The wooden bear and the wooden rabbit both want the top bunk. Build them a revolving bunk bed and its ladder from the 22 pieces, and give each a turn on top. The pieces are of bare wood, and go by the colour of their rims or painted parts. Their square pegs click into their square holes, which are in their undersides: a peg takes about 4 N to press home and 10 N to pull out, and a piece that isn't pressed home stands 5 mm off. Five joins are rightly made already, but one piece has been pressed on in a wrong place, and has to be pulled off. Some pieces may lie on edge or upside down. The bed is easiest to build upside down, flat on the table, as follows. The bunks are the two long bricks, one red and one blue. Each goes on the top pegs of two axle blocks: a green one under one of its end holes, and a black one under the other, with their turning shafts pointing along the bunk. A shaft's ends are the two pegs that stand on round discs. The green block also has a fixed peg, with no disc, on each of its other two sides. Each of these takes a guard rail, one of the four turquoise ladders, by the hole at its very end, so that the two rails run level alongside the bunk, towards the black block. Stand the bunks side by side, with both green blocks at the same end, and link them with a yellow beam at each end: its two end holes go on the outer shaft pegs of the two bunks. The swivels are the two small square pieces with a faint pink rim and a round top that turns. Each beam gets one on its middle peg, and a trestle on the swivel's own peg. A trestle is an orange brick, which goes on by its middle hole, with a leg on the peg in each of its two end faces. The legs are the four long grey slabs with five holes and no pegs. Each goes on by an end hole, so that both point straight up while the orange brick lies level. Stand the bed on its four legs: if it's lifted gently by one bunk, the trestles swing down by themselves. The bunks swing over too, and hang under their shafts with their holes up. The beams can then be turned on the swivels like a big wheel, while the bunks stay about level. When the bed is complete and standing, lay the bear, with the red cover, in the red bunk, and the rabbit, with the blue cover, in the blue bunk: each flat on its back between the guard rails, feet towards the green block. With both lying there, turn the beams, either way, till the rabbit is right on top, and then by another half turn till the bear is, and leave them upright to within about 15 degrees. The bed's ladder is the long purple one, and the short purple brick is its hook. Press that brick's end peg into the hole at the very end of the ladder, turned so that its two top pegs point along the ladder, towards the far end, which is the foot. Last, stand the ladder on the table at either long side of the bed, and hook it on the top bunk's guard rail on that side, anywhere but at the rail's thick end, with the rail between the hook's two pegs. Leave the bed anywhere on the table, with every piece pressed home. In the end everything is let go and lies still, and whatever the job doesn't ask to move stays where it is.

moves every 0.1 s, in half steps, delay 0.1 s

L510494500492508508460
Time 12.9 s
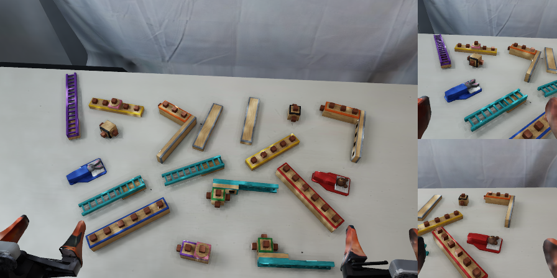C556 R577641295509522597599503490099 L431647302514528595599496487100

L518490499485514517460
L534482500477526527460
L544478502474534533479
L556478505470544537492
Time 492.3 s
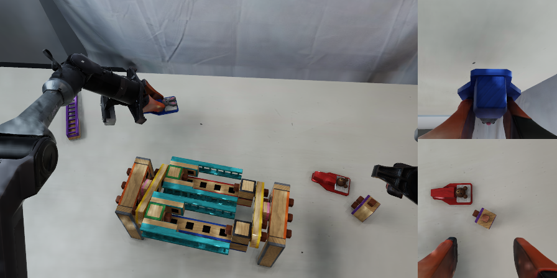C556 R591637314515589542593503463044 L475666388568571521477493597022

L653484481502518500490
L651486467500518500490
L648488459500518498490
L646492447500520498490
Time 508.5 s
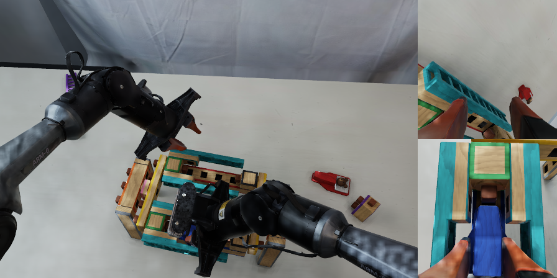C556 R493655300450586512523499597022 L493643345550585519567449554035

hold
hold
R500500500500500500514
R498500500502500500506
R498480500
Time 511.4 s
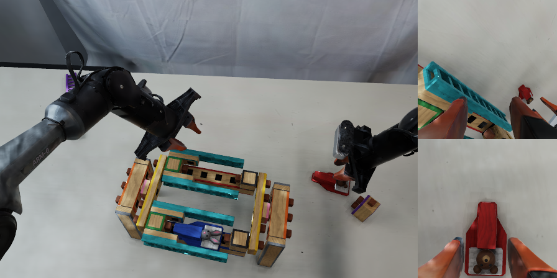C556 R579675343466593513533499594034 L493643345550585519567449554035

R506524498
R500514500
R500506500
hold
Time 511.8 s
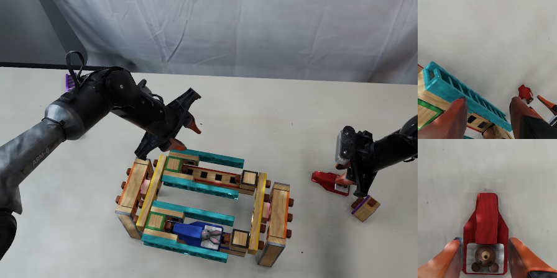C556 R580678343466593513533498595034 L492643345550585519567449554035

hold
hold
R494514498498502502500
R490528498
R488534501498504502500
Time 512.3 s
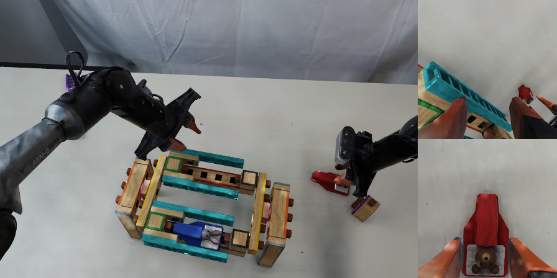C556 R579679342465593513533499594034 L492643345550585519567449554035

R490524502
R490518504
R488516505
R488518505
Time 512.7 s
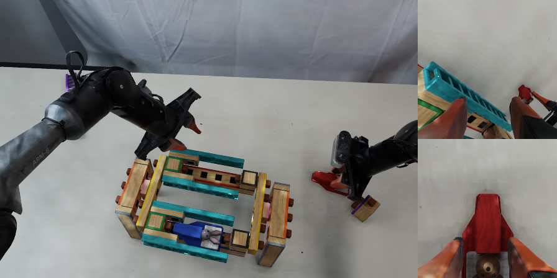C556 R579683343465593514536500593034 L492643345550585519567449554035

R488518503
R490516502
R492514502
R492512502
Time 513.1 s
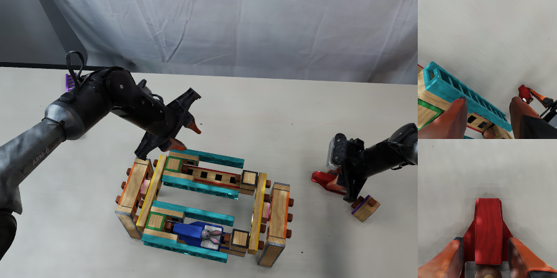C556 R578686343465593514536500593034 L492643345550585519567449554035

R494508502
R494504500
R496500500
R496498500
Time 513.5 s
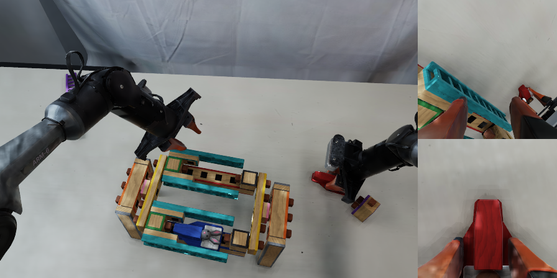C556 R577687343465593514536500593034 L492643345550585519567449554035

R496498500500498500466
R496498500500498500466
R496498500500498500479
R498498500500498500479
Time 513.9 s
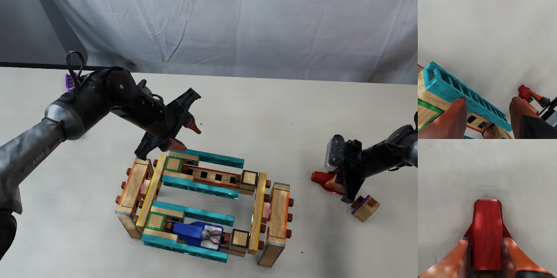C556 R577687343465593513535500594022 L492643345550585519567449554035

R498498500500498500479
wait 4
R500478500 L486492495506506504500
R500458502 L471486489512510507500
R488420509 L449478480523516513500
R477390515504500498490 L437472475529520519500
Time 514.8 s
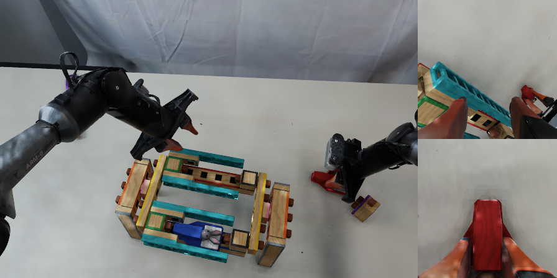C556 R576684343464592512534501594022 L490642343549585520570448550035

R447374522506500496490 L429472471533524522500
R421370526508498494490 L426472469533526524500
R401374521510500494490 L430478469531524523500
R391380515510500494490 L437482473527522523500
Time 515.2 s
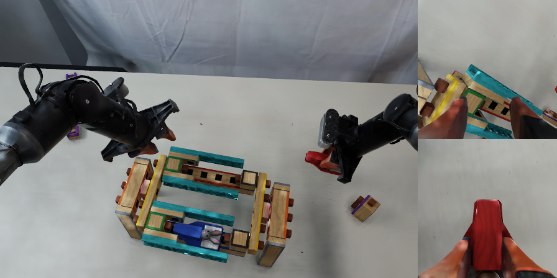C556 R567665347466593515532496595022 L478637338542586529581450530035

R384388503510500496490 L449488476523518519500
R380396496508502498490 L455492480521516517500
R371410482508500500490 L463494484517512513500
R365422474506500502490 L469494487515510513500
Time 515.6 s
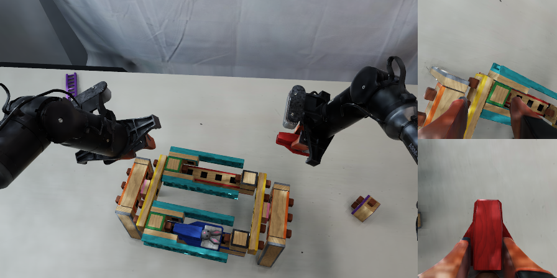C556 R546648348468593519529491595022 L470635333537586536588455515035

R358442463504500502490 L478496491510508510500
R356458455502498502490 L484498495506506508500
R367478448500498502490 L492500498504502504500
R380490450500498502490 L496500500
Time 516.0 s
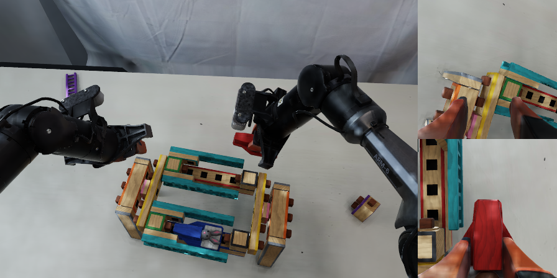C556 R521641341467593518525491596022 L466634331535585539591459509035

R404498456500498502490
R422500468
R443504481504502504490
R455508488504502504490
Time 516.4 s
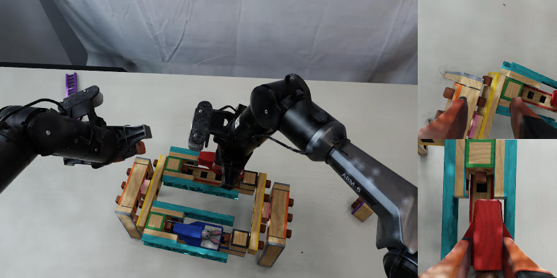C556 R505641331466593514521493597022 L466634331534585539591459509035

R474516499
R488524505
R496520510
R498512510
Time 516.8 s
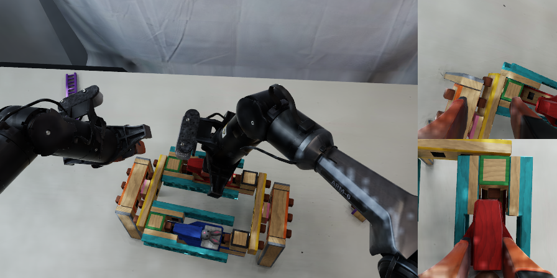C556 R500644329466593514521493598022 L466634332534585540591459508035

R498504510
R498502510
R498502510
R498500510
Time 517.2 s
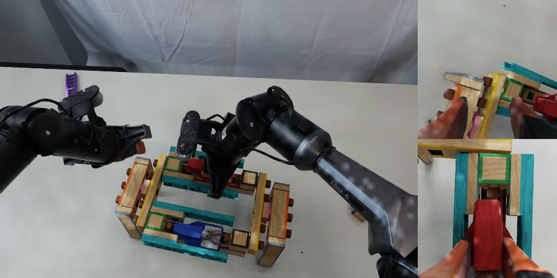C556 R500644329466593514521493598022 L466634332534585540591459508035

R498502506
R500502504
hold
hold
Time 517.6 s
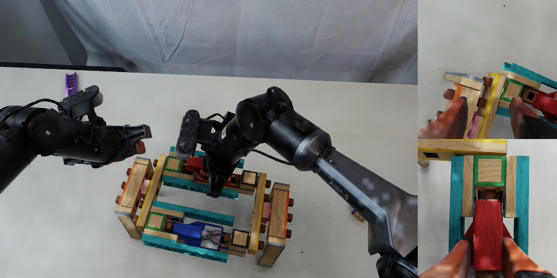C556 R500645330465592516522492597022 L466634332534585540591459509035

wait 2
R504504504
R506510506500502500490
R506516506
R506520506
R504524506
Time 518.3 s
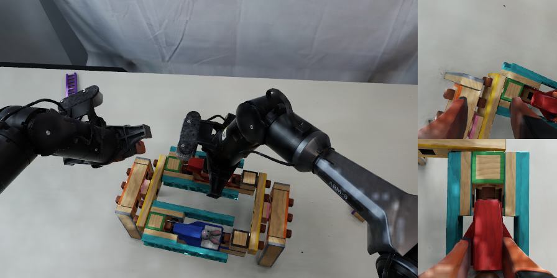C556 R501647330466593516523492597022 L466634332534585540591459509035

R502526506
R502518506
R500516504
R500516504
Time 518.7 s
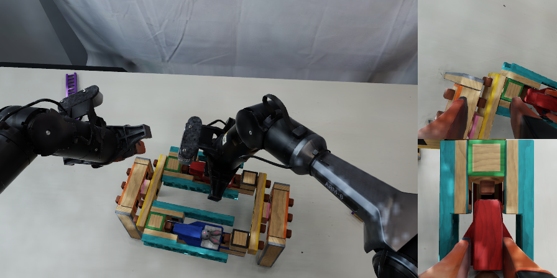C556 R501651331466593516523491597022 L466634332534585540591459509035

R500518502
R500512502
R500510502
R500512502
